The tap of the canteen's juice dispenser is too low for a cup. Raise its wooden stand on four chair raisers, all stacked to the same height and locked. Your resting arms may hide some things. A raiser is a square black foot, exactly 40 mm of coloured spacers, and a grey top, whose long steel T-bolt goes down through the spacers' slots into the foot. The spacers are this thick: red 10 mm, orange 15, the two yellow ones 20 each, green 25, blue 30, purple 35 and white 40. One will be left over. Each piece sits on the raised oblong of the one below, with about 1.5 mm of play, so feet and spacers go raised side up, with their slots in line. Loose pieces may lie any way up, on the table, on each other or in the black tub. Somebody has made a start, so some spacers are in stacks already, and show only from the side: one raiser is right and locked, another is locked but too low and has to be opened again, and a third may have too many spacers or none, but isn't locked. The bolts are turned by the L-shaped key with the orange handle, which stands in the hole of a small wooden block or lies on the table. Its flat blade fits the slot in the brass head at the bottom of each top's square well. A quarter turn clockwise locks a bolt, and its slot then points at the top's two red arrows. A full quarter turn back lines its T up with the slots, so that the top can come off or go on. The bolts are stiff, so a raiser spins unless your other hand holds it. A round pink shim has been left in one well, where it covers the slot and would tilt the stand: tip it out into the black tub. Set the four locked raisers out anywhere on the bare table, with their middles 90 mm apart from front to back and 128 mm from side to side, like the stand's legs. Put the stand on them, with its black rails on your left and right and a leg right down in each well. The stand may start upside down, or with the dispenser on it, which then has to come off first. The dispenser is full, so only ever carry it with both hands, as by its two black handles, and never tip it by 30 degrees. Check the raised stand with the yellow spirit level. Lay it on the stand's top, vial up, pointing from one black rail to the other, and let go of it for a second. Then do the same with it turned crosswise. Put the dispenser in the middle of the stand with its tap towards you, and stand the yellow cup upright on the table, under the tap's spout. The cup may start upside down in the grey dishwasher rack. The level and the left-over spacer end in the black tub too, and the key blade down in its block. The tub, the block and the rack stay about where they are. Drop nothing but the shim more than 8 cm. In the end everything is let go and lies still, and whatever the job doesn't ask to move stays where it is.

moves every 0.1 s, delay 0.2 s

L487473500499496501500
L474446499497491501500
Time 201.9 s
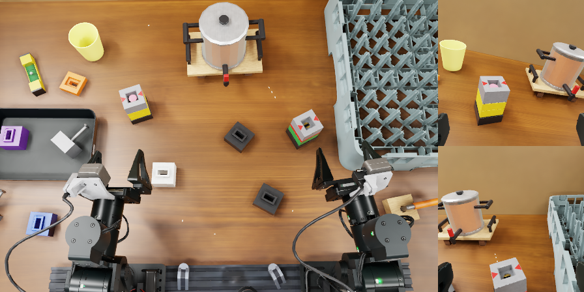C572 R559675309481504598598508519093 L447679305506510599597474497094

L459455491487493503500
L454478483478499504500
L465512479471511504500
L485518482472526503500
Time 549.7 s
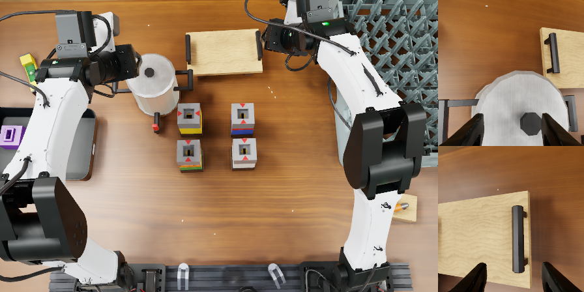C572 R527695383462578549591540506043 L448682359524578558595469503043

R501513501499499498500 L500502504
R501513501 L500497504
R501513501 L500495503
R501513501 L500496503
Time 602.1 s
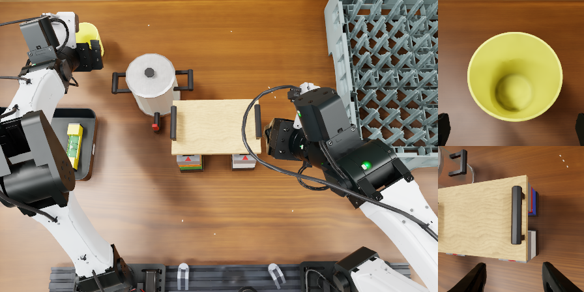C572 R525670313465580548592538504044 L409703380497570571600500504092

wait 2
L500512510
L500525520
L501530526
L500521530
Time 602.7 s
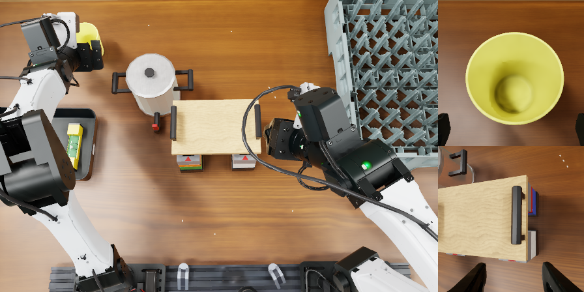C572 R525670313465580548592538504044 L410710382498572570600499504092

L497501529504500501500
L495490527506500502500
L495487520505499502500
L497489515504499502500
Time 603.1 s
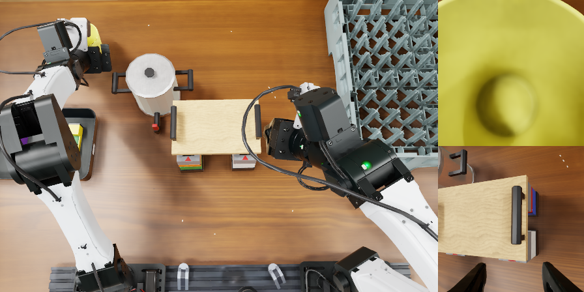C572 R525670313465580548592538504044 L410717388499572569600499503092

L498490511503499502500
L498489510503499501500
L497488510503499501500
L496487510504499501500
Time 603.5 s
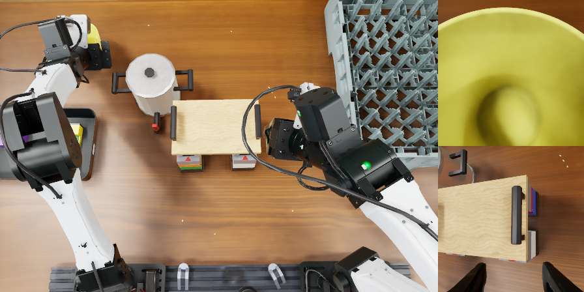C572 R525670313465580548592538504044 L410718388498572569600499503092

L496488510503500502500
L497491507
L498494504
hold
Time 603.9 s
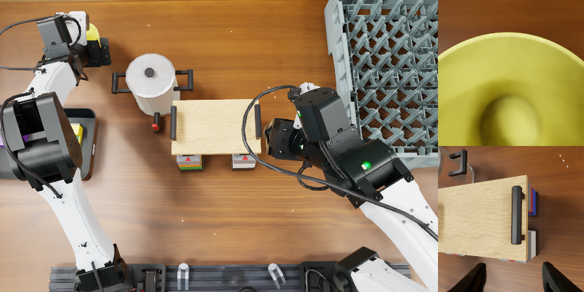C572 R525670313465580548592538504044 L409715391498570571600499504092

hold
hold
hold
hold
